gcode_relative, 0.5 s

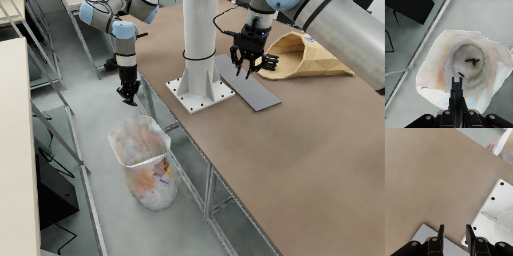R 6 -248 223, -8 6 -100, -48 87 9, 33. L -369 51 47, -23 -11 -97, 81 53 -25, 12. Camera -474 -682 634, 34 57 -75, 85 -52 -2

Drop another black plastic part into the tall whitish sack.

T1 G91 G1 X0.0 Y0.0 Z0.0 A0.0 B0.0 C0.0 S32.7
T2 G91 G1 X1.9 Y0.1 Z0.0 A0.0 B0.0 C0.0 S0.0
